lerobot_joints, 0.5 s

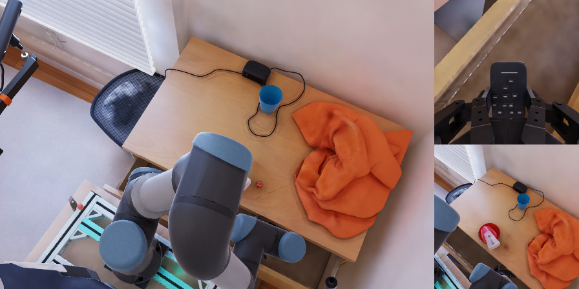R joints -259 -62 137 -142 -80 149, 228 -257 -74, 9 42 -90, 75 57 34, 44. Camera -46 -288 1323, 34 18 -93, 47 -89 0
{"j1.pos": -259.1, "j2.pos": -62.2, "j3.pos": 137.1, "j4.pos": -141.7, "j5.pos": -80.0, "j6.pos": 148.8, "grip.pos": 51}

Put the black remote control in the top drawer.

{"j1.pos": -258.9, "j2.pos": -56.4, "j3.pos": 140.4, "j4.pos": -158.2, "j5.pos": -79.5, "j6.pos": 140.3, "grip.pos": 4}
